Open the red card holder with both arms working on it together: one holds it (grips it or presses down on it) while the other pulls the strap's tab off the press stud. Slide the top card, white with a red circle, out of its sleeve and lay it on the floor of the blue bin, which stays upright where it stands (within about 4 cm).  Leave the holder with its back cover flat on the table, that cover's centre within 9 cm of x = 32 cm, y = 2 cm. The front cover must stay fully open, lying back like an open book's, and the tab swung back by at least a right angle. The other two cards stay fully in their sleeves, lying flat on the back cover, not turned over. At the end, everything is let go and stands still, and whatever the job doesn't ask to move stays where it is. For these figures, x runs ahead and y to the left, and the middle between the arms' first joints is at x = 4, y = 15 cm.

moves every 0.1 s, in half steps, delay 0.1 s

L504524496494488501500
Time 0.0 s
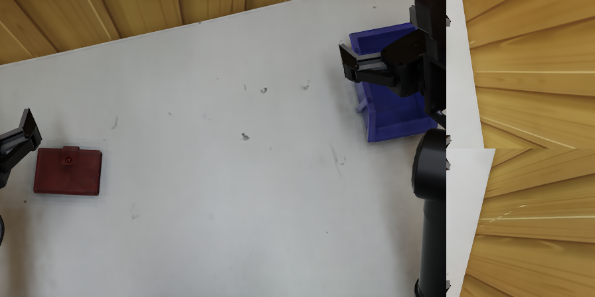C578 R551683334460558571587501548107e571679223 L422682306496556583600498506107e428680192

L509546491488478501500
L523564488482474498500
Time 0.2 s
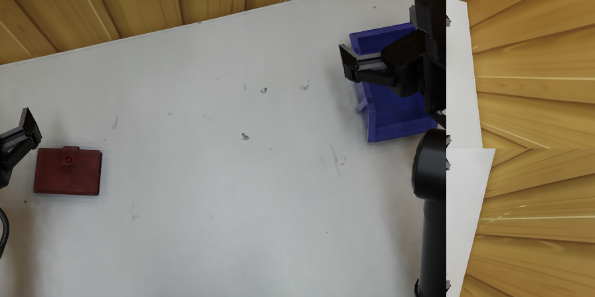C578 R551683334460558571587501548107e571679223 L421685305490558581599500513107e432681192

L519568488482470500500
L525568488482472498500e554502503
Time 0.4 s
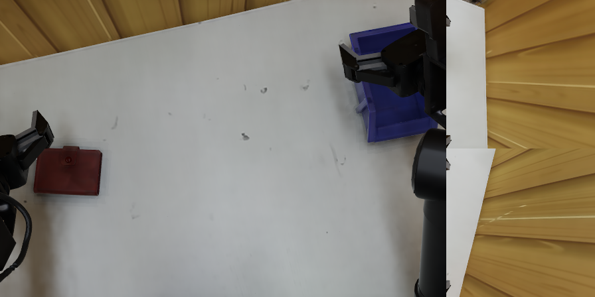C578 R551683334460558571587501548107e571679223 L422691304480563575597502524107e439682193

L521570488482472498500e516500499
L515570487482470500500
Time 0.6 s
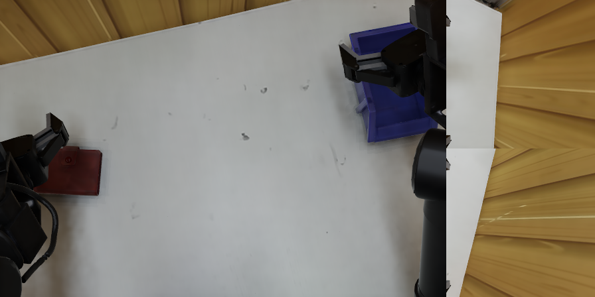C578 R551683334460558571587501548107e571679223 L424699303470568567593504537107e444682194

L517572485480472500500
L523572486482472498500
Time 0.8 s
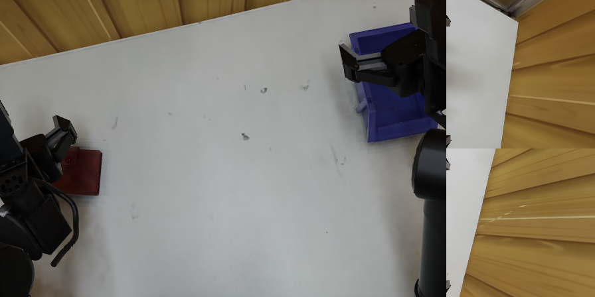C578 R551683334460558571587501548107e571679223 L425707301463573558588507547107e445682194

L519568490482470500500
L515542493488486499500
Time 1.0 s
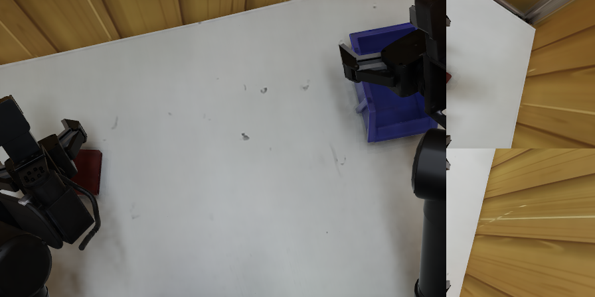C578 R551683334460558571587501548107e571679223 L427714299456576548581511557107e445682195

L512534497492488499500
L507540493490480501500e493498513
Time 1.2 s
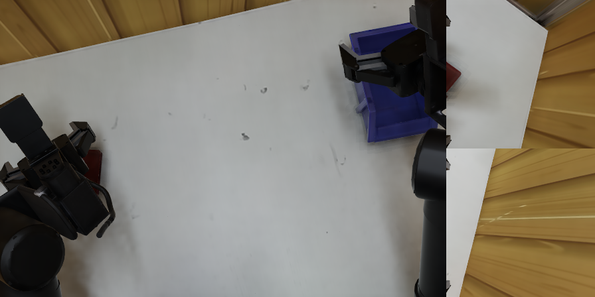C578 R551683334460558571587501548107e571679223 L427716299454577544578513561107e445682196

L517544493488484499500
L508524499494492501500
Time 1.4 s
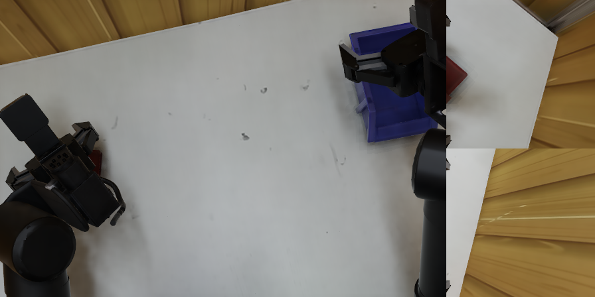C578 R551683334460558571587501548107e571679223 L428720298452579539575514564107e445682197

L506518499496492500500
L504520496494490499500e483498511
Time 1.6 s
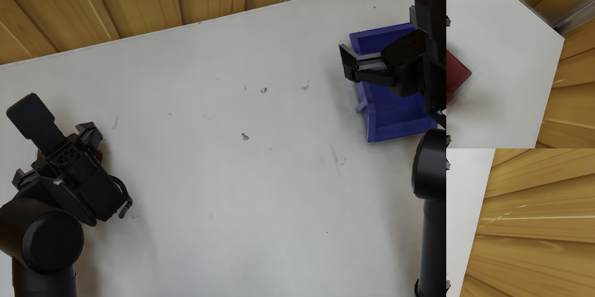C578 R551683334460558571587501548107e571679223 L429722298450579536573516566107e446682198

L506520497494492499500e481498512
L504516498496494502500
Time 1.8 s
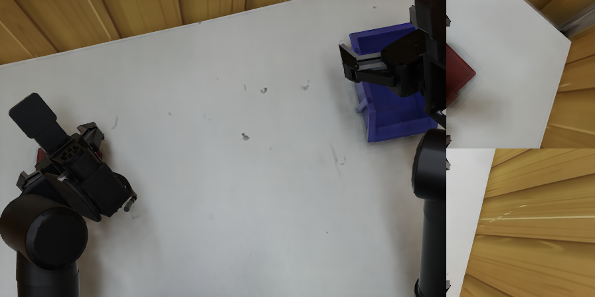C578 R551683334460558571587501548107e571679223 L430724297450580532571517569107e444682199

L504514498496494502500
L504514498496494502500
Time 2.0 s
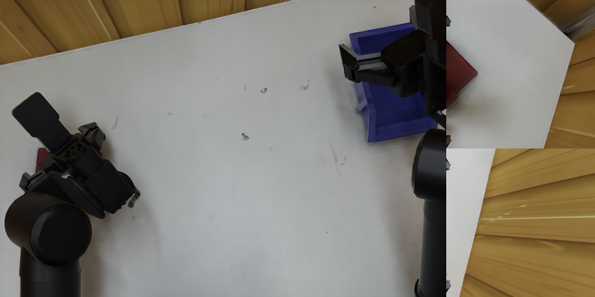C578 R551683334460558571587501548107e571679223 L430726297448580530569518570107e444682200

L504514498496494500500e485498509
L504514496496494500500e479498510
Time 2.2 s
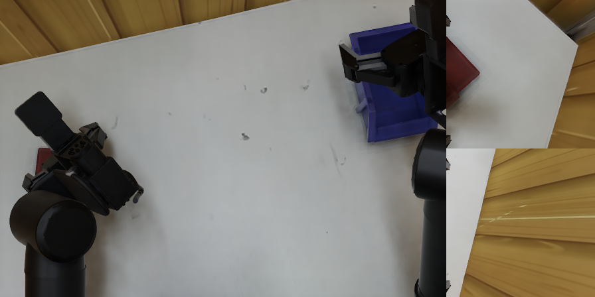C578 R551683334460558571587501548107e571679223 L430727297448581527567519572107e444682201

L500508500
L502504500
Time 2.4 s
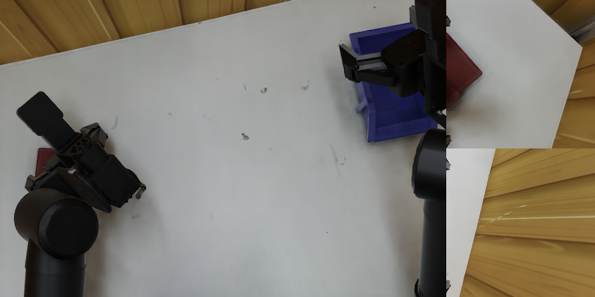C578 R551683334460558571587501548107e571679223 L430729296447581525566520573107e442682201

hold
hold
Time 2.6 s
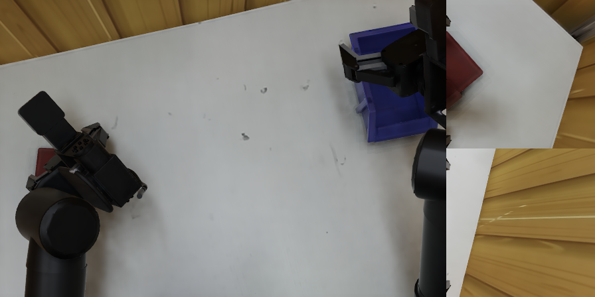C578 R551683334460558571587501548107e571679223 L430729296447581525566521572107e442682202

hold
L500512500
L500524498
L498530498
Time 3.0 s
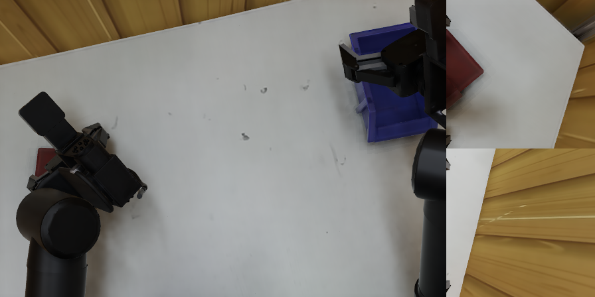C578 R551683334460558571587501548107e571679223 L431730297447581525566520573107e442682202

L496532496
L497520486e475500492
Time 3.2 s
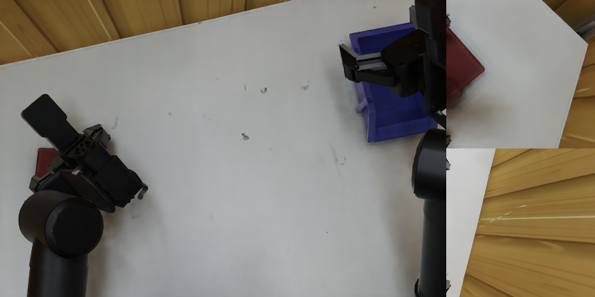C578 R551683334460558571587501548107e571679223 L430733297447581526566520573107e442682201

L498508478e469500485
L501500470503500506500
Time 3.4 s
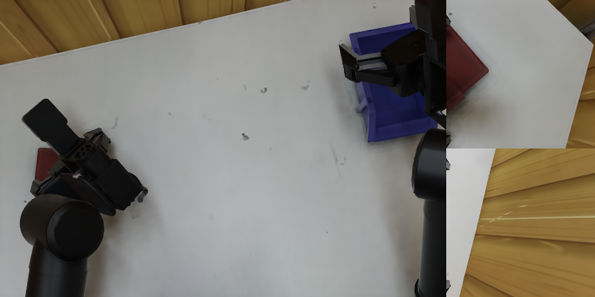C578 R551683334460558571587501548107e571679223 L430735294447581525566521573107e439682200

L506498460507500509500
L506500452507500511500
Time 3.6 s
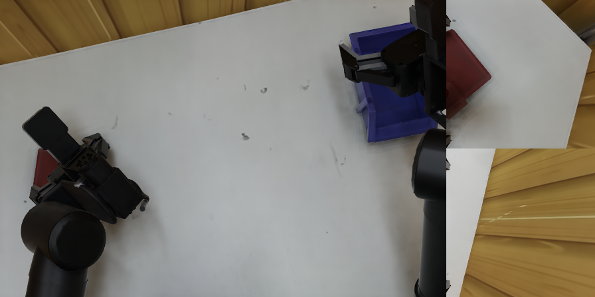C578 R551683334460558571587501548107e571679223 L430734292445579527565520574107e438682197

L502502450507500511500
L498502450507500511500
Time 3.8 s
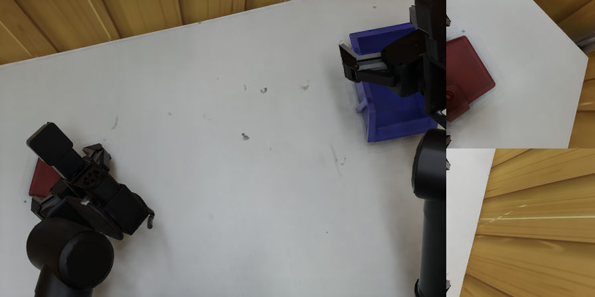C578 R551683334460558571587501548107e571679223 L430734288442576529564520575107e438682192

L494502449507500511500
L492502449507502511500
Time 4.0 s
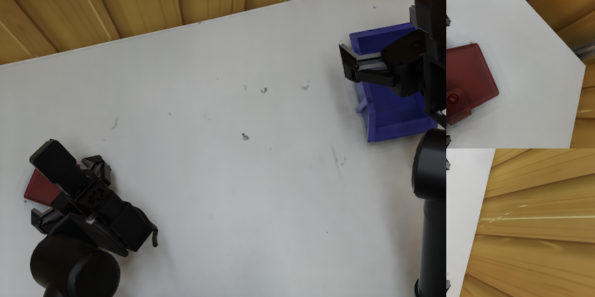C578 R551683334460558571587501548107e571679223 L429733283438572531562520575107e437682186

L492500455507502509500
L495502469504500504500
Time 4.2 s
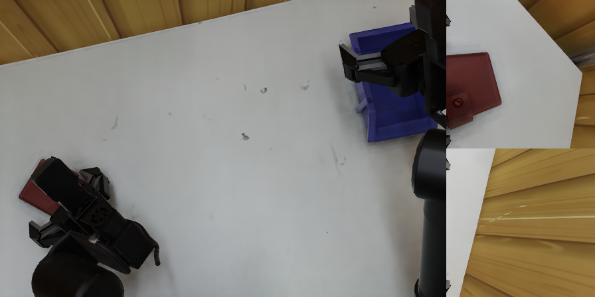C578 R551683334460558571587501548107e571679223 L428733278436568534562520576107e435681180

L509498487510498499500
L518492498518496496500
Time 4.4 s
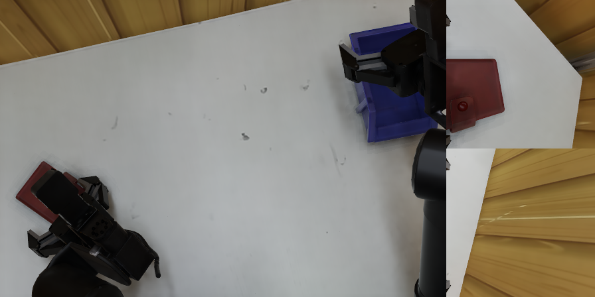C578 R551683334460558571587501548107e571679223 L428733276435568535561519577107e435681178

L523494494517496493500
L514498495508498497500
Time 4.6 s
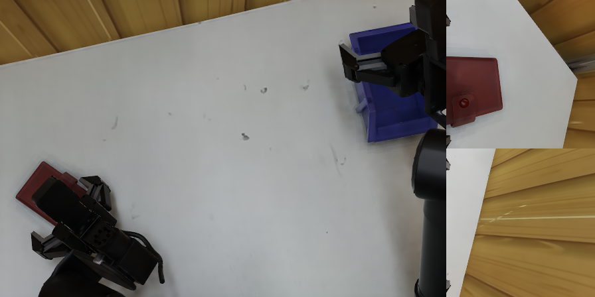C578 R551683334460558571587501548107e571679223 L430732276436566539560513579107e436680176

L512498497506500497500
L512496499508498497500
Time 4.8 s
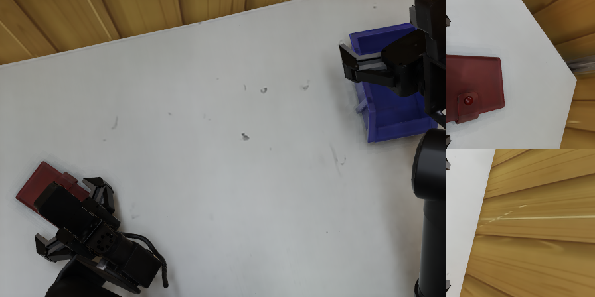C578 R551683334460558571587501548107e571679223 L431732276436566540560510579107e437680175

L514494497510498497500
L516496497510498495500
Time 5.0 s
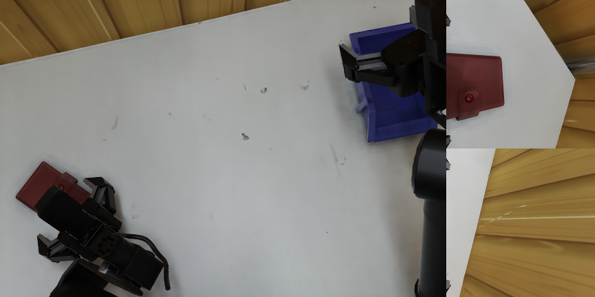C578 R551683334460558571587501548107e571679223 L432731276437565542560506580107e437680174

L516498495510498495500
L510498499506500499500
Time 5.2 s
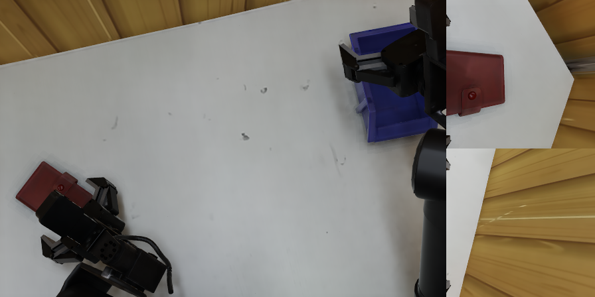C578 R551683334460558571587501548107e571679223 L434731276438564544559501581107e438680173

L504500496
hold
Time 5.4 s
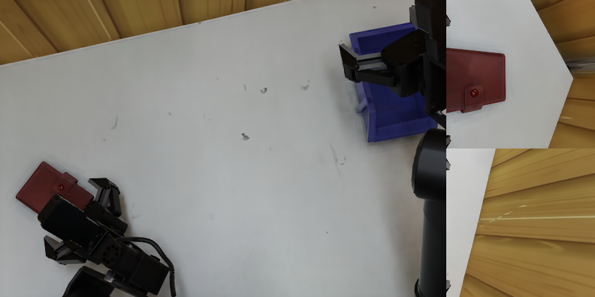C578 R551683334460558571587501548107e571679223 L434731276438564545559500581107e439680172

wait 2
L502506498500498500493
L502512498500498500493
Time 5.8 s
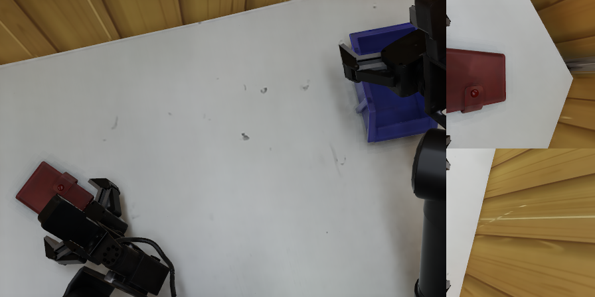C578 R551683334460558571587501548107e571679223 L434731276438564545559500581105e439680172

L504512498500498500495
L502510498500498500490
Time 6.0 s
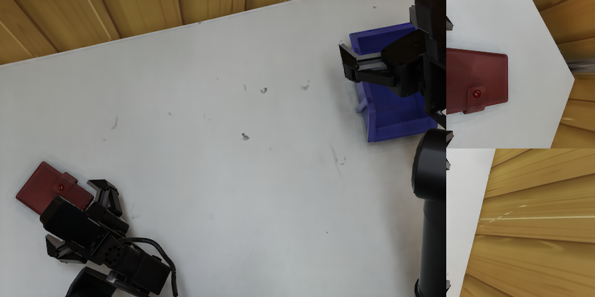C578 R551683334460558571587501548107e571679223 L435732275437564545558500581101e440680172

L504512498500496500492
L502510500500498500494
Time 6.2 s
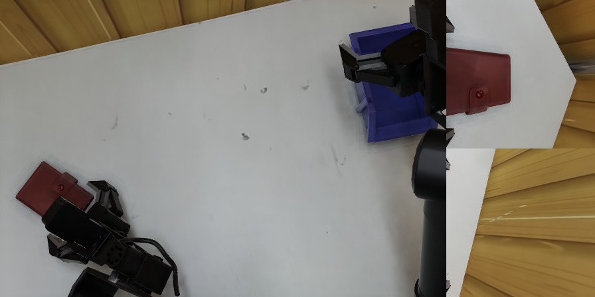C578 R551683334460558571587501548107e571679223 L435734275437564544557500582093e441680172

L502510502e487502511
L500512502e485502511
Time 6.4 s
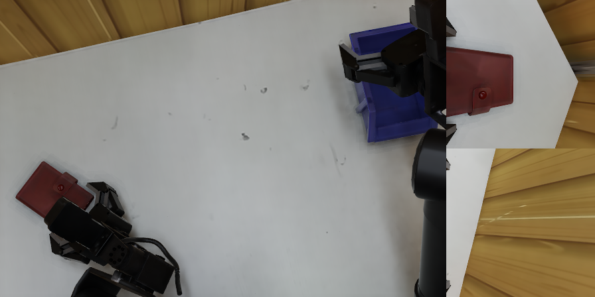C578 R551683334460558571587501548107e571679223 L435735275437564544557500582092e440680173

L500508502
L502508502
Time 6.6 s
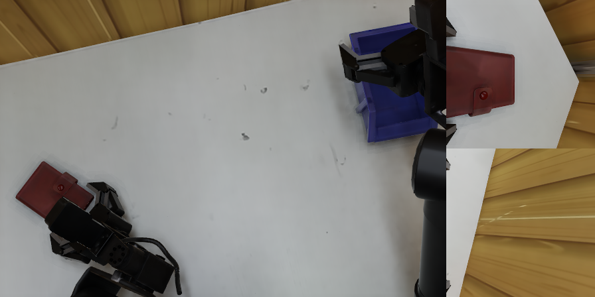C578 R551683334460558571587501548107e571679223 L435735275437564544557500582092e439680174

L500508502
L500508502
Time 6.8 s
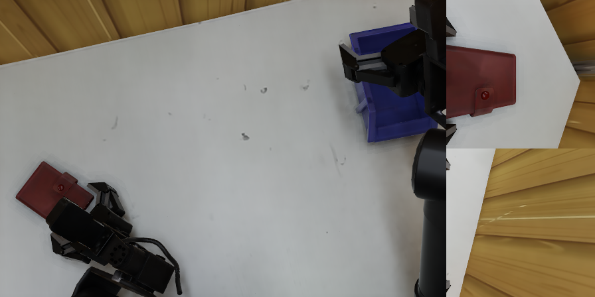C578 R551683334460558571587501548107e571679223 L435736275437564544557500582092e439680174

L500508500
L500500500
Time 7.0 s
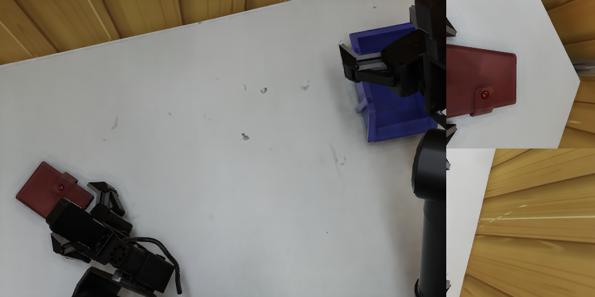C578 R551683334460558571587501548107e571679223 L435736275437564544557500582092e439680174

hold
hold
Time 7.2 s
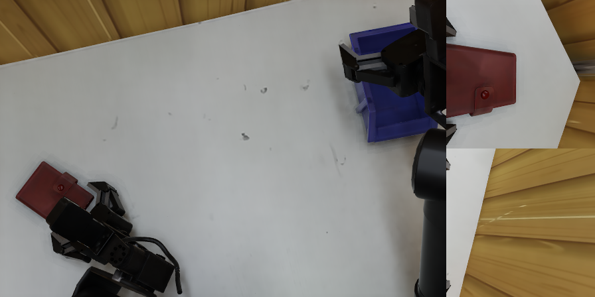C578 R551683334460558571587501548107e571679223 L435736275437564544557500582092e439680174

hold
L500494500502500500495
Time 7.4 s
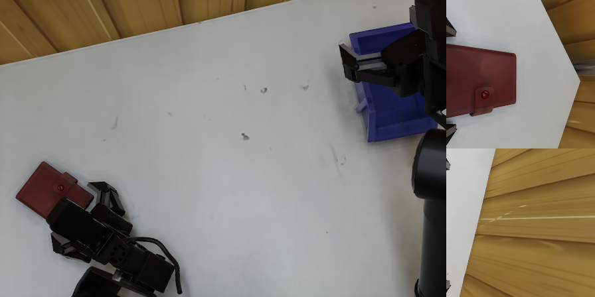C578 R551683334460558571587501548107e571679223 L435736275437564544557500582092e439680174

L500488500502500500495
L500492500500500500475
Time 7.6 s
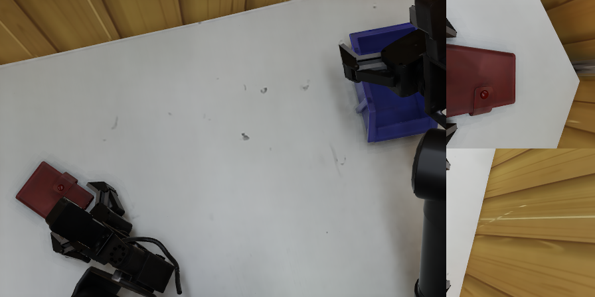C578 R551683334460558571587501548107e571679223 L435735275437564544557499582088e439680174

L500498500500500500478
L500500500500500500485
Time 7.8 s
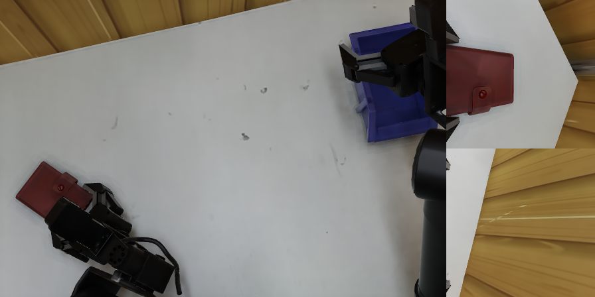C578 R551683334460558571587501548107e571679223 L435735275437564544557500582079e439680174

L500500500500500500488
L500500500500500500488
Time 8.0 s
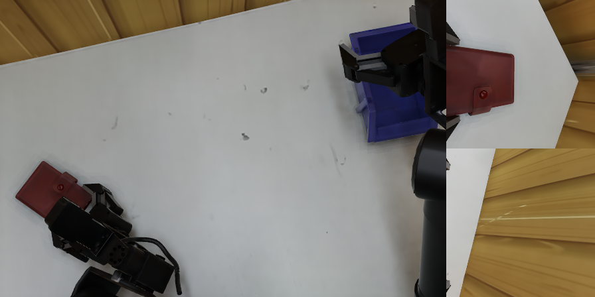C578 R551683334460558571587501548107e571679223 L435735275437564544557500582078e439680174

L500500502500500500488
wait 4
R491510485498494498460 L514476503500514500490
R481522468496490496460 L528452504500528500490
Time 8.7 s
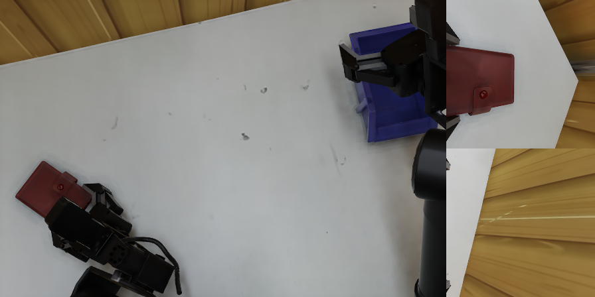C578 R551683333459559570587501549099e571679222 L436734276438564546560500580078e437680173

R474532455493486491460 L550460506502534500490
R470534451493484491460 L568480506502538498490
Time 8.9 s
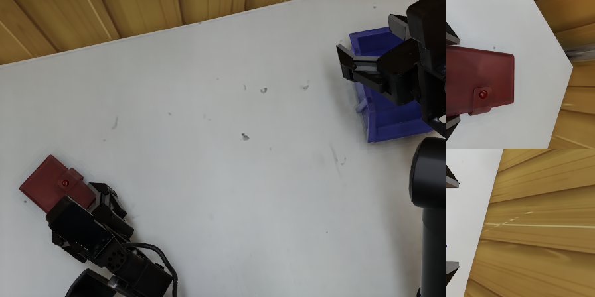C578 R548686329458561567584500554066e573679219 L441729277445563554570500572078e433679172

R483522468494490495468 L546494502500524500490
R479524464495488493480e528492478 L542498502500520500490
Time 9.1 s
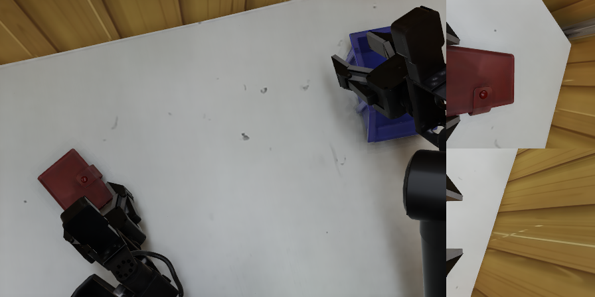C578 R546689326457563564583499556048e574678217 L445728277450564559576499565078e432679171

R472530453493484491493e537488471 L562498508500530500490
R479528462495488493500 L550496506500522500490
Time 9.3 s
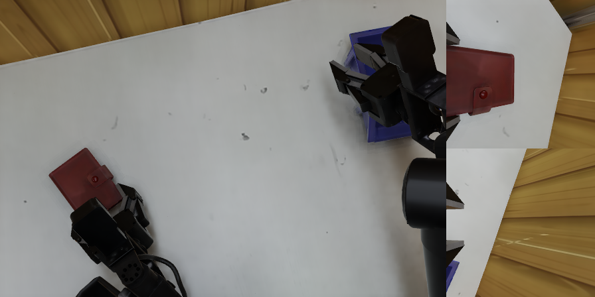C578 R544691322455565561580499560036e577678215 L450729277455564562581500559078e431679171

R479528462495488493500 L547496508502522500490e500500504
R470534451493484491500 L563498510502532500490
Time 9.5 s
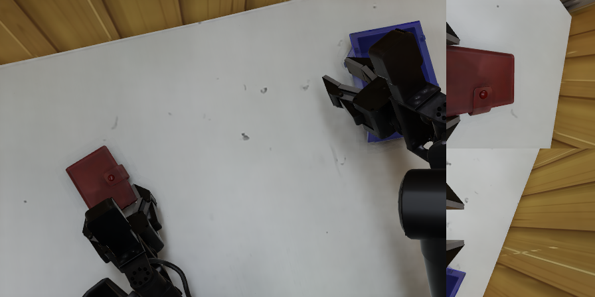C578 R542694318454568558577498563035e579677212 L456729278461564566586500552078e430678172

R477526462495488493500 L548498504500522500490
R477526460495488493500 L547496508502522502490
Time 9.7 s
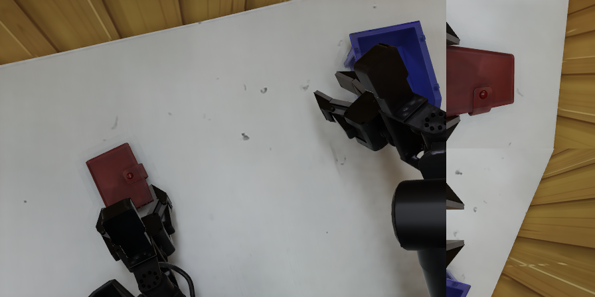C578 R539697313453571553573498568035e581676210 L463729279469564570591500541078e429679173

R472532451493484491500 L563496510502532500490
R477526462495488493500 L548498506500524500490
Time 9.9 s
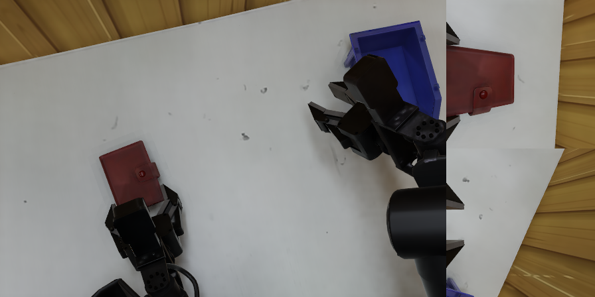C578 R536701308453573549570497572035e583675208 L469729280477564573595500530078e428679174

R477524462495488493500 L548496506502522500490
R472532451495484491500 L566498508502530500490
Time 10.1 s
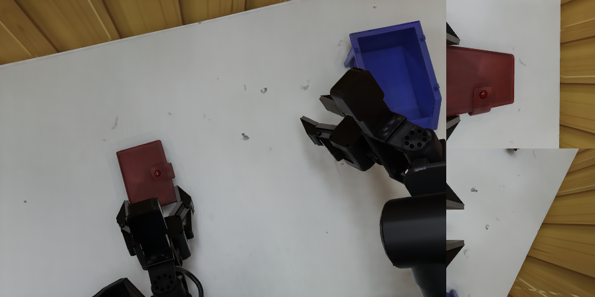C578 R535702306452575547568497574035e584674207 L472729280481564574597500525078e428679175

R477526462495488493500 L548500504500522500490
R477526462495488493500 L545498508500522500490
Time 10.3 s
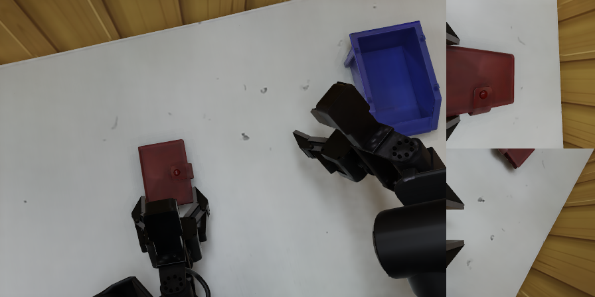C578 R532705301452577543564497577035e586673205 L479729281488564576599499516078e427679178

R472532453493484491500 L564500508500532500490
R477526462495486493500 L548498506502522500490
